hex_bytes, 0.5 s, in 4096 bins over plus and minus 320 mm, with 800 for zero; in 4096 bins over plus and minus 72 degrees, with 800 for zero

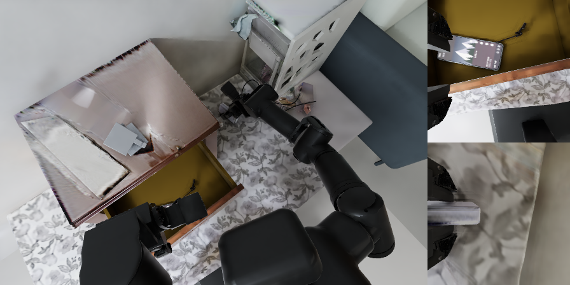R 65 1137 566, -35 88 32, 68 0 74, 32. L -136 667 0, 0 100 0, 40 0 -92, 47. Camera 1167, 0 94 33, 100 0 0

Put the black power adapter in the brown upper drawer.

AA28086A787A94F74DFFF800800800800800800728
